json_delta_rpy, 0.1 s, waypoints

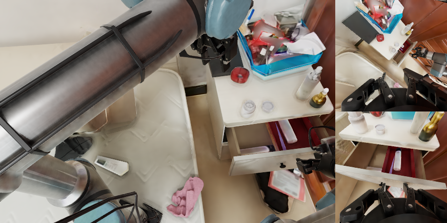R 422 -255 -48, 39 26 -88, 57 -82 1, 60. L 458 91 316, -10 -22 -97, -41 -88 25, 61. Camera 66 5 752, 43 31 -85, 35 -92 -16

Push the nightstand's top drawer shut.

{"right": {"position": {"x": 16.4, "y": 10.0, "z": -1.5}, "rotation": {"roll": 0.6, "pitch": -0.6, "yaw": 0.0}}, "left": {"position": {"x": 0.0, "y": 0.1, "z": -0.1}, "rotation": {"roll": -0.2, "pitch": 0.1, "yaw": 0.0}, "grip": 0.71}}
